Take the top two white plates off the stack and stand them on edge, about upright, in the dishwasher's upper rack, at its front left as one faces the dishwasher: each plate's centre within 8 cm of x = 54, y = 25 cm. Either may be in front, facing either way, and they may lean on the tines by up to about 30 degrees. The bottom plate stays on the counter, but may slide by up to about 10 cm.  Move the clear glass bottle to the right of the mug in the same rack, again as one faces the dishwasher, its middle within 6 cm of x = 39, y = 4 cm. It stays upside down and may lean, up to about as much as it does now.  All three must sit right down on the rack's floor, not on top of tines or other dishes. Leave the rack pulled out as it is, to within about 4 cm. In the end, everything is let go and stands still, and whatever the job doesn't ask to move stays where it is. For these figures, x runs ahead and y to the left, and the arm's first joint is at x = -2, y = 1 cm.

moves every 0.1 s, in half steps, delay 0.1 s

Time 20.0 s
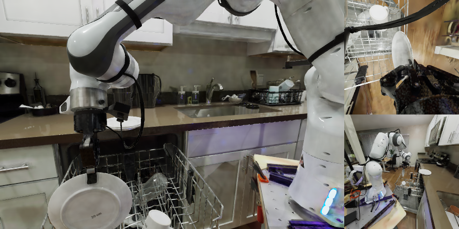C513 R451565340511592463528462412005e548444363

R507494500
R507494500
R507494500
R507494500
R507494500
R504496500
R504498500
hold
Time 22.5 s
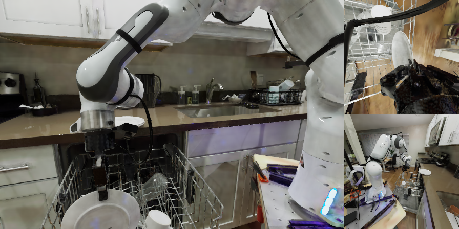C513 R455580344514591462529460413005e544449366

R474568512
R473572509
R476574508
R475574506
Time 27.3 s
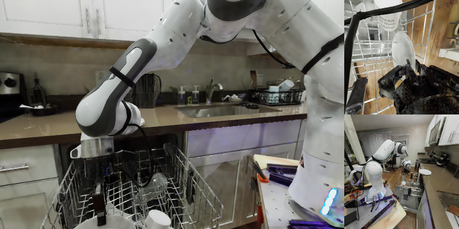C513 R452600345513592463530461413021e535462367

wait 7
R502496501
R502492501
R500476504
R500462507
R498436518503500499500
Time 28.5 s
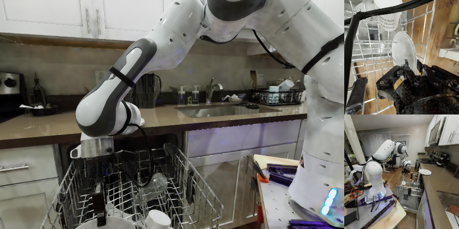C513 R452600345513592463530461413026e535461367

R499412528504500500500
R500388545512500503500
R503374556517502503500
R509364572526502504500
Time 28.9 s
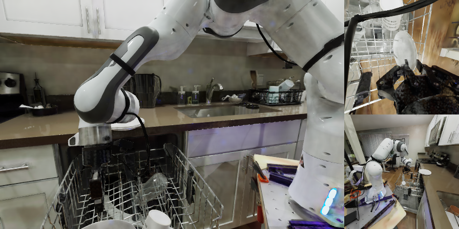C513 R448588351510594468530466411026e539455366

R517362582532504506500
R522360589540504508500
R524360593541506509500
R528366598544506509500
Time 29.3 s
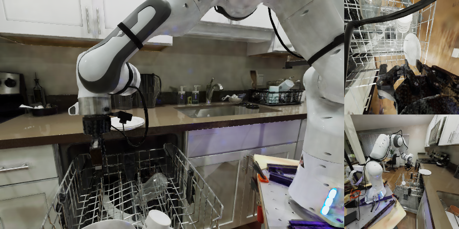C513 R446568365505599486530485406026e547445363

R529372604546506510500
R530388611547506511500
R526400616547506511500
R525420622548506514500
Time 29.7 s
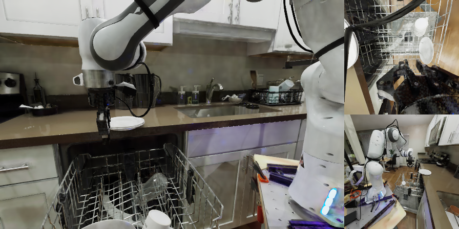C513 R447552381499600509527508404026e555437359

R521436624548506514500
R517460617543506515500
R510478608538504514500
R507496590529502511500
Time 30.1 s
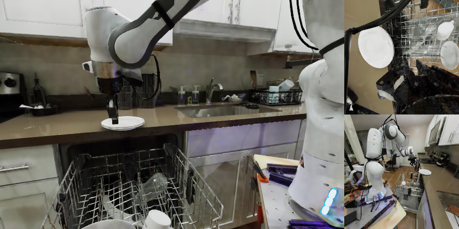C513 R448542403494594535522535409026e560434358

R505508574521500508500
R500520552510500506500
R495528535504498505500
R493528519
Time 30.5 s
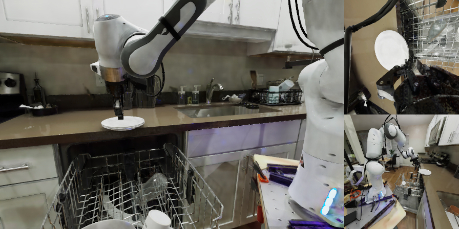C513 R449541415492589546519546413026e560434359

R493524512
R494516506
R493510503
R493506500
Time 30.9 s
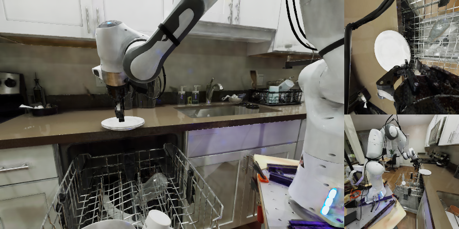C513 R449544417491588546519547414026e558435360

R493506500
R493506500
R493506500
R493506500
R494506501
R499506502
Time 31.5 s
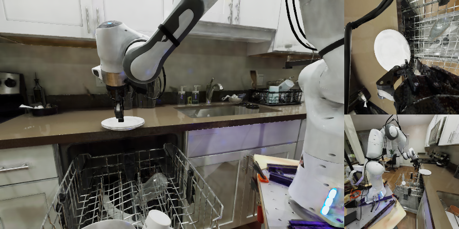C513 R448544417490588546519547414026e558436360

R499504502
hold
hold
hold
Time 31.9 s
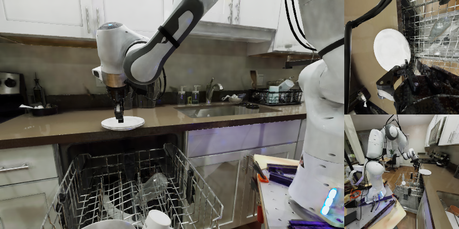C513 R448545418490588546519547414026e558436360

hold
R502504501
R500508504
R501520510
R499532516
R499544521
R498550525
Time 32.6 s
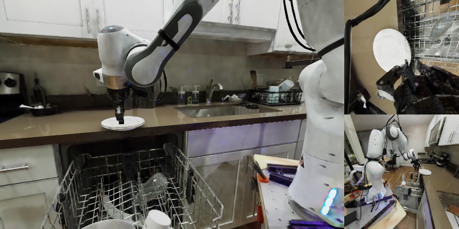C513 R448548419490589545520547414026e557437361

R497544524
R494536520
R492522516
R493512512
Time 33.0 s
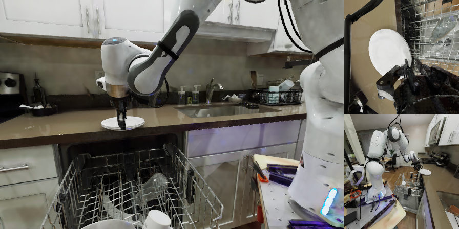C513 R448555422490589545520546413026e554439363

R492502509
R493498507
R494496506
R497498505
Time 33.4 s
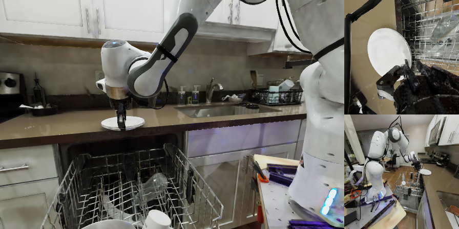C513 R448556422490589545520546413026e553440363

R497498505
R497500505
R498500503
R498500503
R498500503
R498498503
R498498503
R496498502
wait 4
R500500500503502499475
R500500500503502499475
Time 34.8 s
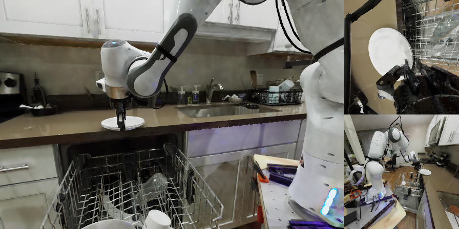C513 R447556423490589545520546414024e553440364

R500500500501500498479
R501500498500500500489
R501500498500500500491
R501500498500500500491
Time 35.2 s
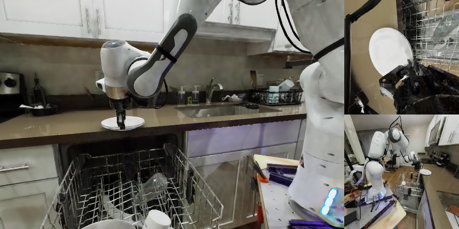C513 R447556423490588546519547414010e552440363

R501500498500500500491
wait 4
R502496497
R502490497503500499491
R503476495504500500491
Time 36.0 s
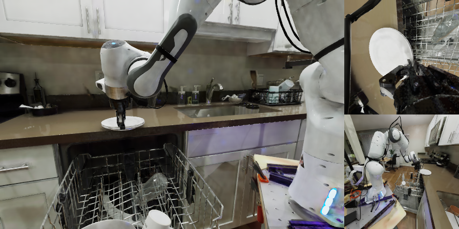C513 R447556423490588546519547414010e552440363

R503462492509500501491
R505450484511500502491
R510442476513500501491
R520446465515502502492
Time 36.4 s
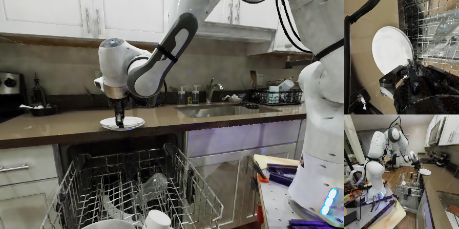C513 R445553422488586549519551416008e553440362

R530454453516502501493
R537466445514502500494
R542474441514502500494
R542482451513504499494
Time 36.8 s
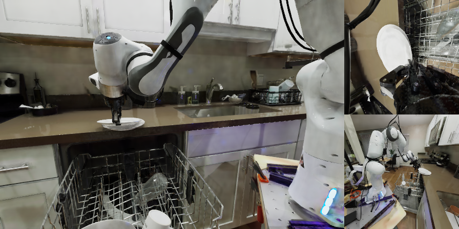C513 R445549416485582555518557420006e554438358

R541490462510504499494
R537498478507504497495
R534506491
R532508494
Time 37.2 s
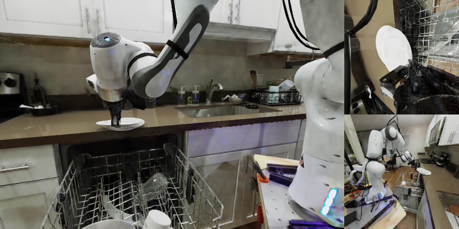C513 R446549411485579559517561423006e556437355

R531512496
R529510495
R528508494
R528508494
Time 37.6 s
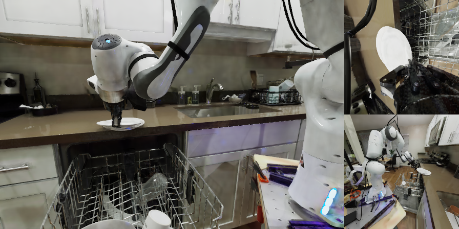C513 R447550411485579560516562423006e556437355

R528508494
R528508494
R528508494
R528508494
R526508493
R523506493
R518504495
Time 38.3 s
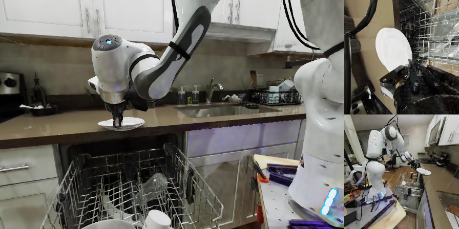C513 R448550411486579560517562423006e556436355

R513504494
R510502495
R508502495
R508502495
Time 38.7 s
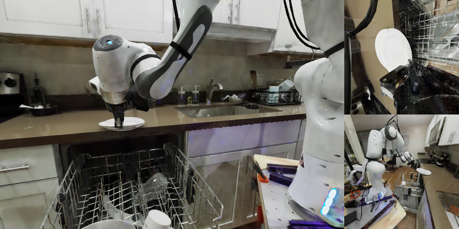C513 R449551411486579560517562423006e556436355

R507502497
R507502497
R507502497
R507502497
R507502497
R507502497
R505502496
R504502498
hold
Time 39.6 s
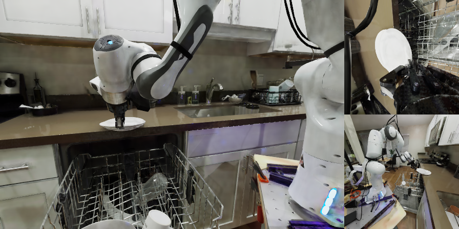C513 R450551411487579560518562423006e557436355

hold
R499500497499500502525
R499500497499500502525
R498500499499500502523
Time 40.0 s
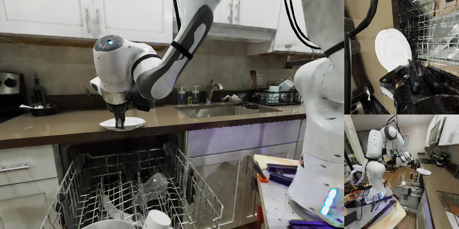C513 R451552410487579560517561423018e557436355

R493492500499500502513
R486488503
R485486502
R485486502
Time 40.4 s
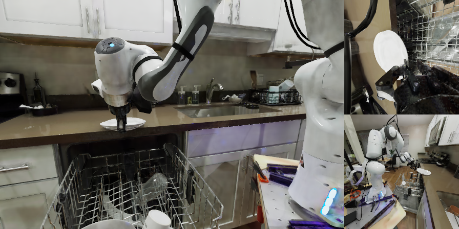C513 R452553410488579560517561423031e557436355

R485486502
R485486502
R485486502
R486486503
R488490504
R490498508
R491504511
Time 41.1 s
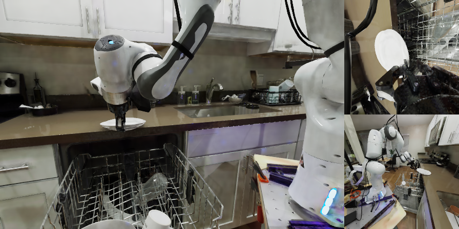C513 R451551410487579560516561423031e557436355

R489512521
R488518530
R486526538
R481532542
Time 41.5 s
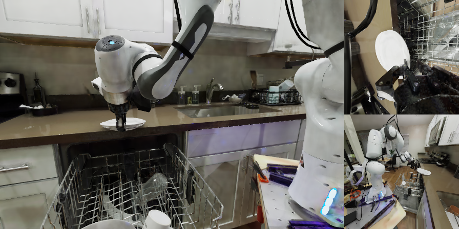C513 R452551411488579560516561422031e557436355

R477532537
R474530533502494501500
R475522525502492501470
R475516517502492501470
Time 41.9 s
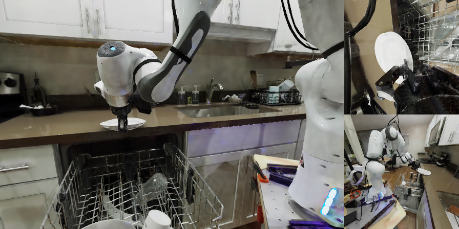C513 R452555415489579560515561422027e555437356

R477510514502492501474
R478510512502492501483
R483516508500492500485
R489522507500494500486
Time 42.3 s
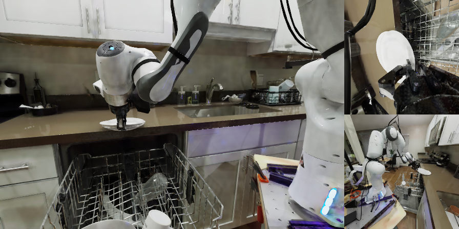C513 R450553416488579560515562423015e554438357

R489522507500494500486
R489522507500494500486
R489522507500494500490
R489522507500494500490
R489522507500494500490
R490522505
R493516500
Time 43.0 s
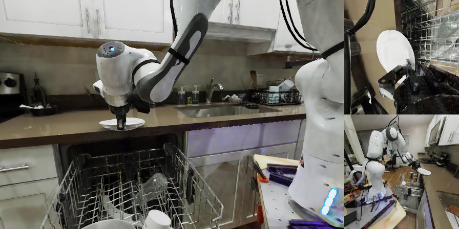C513 R449554417487578561516562423015e554438357

R498508496
R501492491
R503476488
R503446483
R505418477
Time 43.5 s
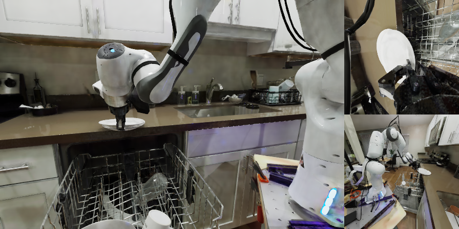C513 R448553418486578561517562424014e554438357

R505384470
R511360464497502498488
R517352447495502497490
R520352430493504496493
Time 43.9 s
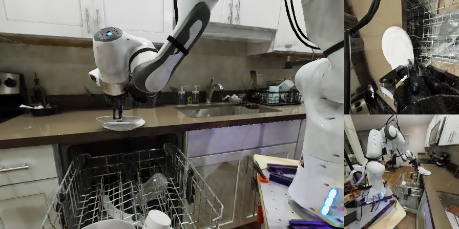C513 R446540414484579559518561423006e559434356

R524370402488502493495
R523378380486502491495
R521402365479500489495
R522422356474500488495
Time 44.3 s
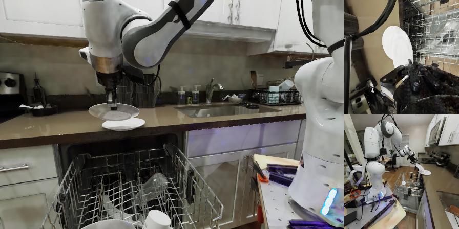C513 R446529401486583554519556419006e565431354

R521452369466500486495
R521474383460498484495
R522498405454498483495
R518516419450496483495
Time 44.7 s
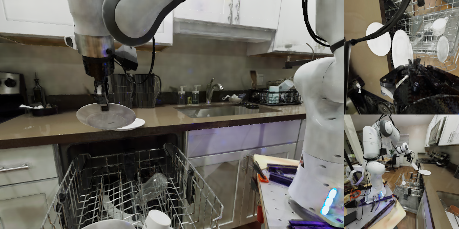C513 R447528379491594534523535409006e567430351

R514530429446496480495
R508538432444494479495
R504542429442494480495
R501542423441494482495
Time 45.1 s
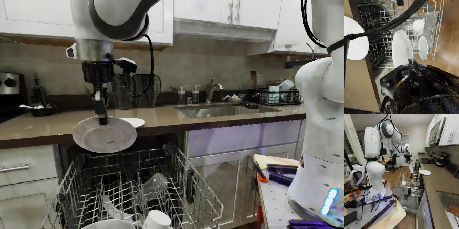C513 R449539369499600506526506404006e562432353

R500538422442492483495
R500536422447492483495
R498532428453492485495
R496532431458492488495
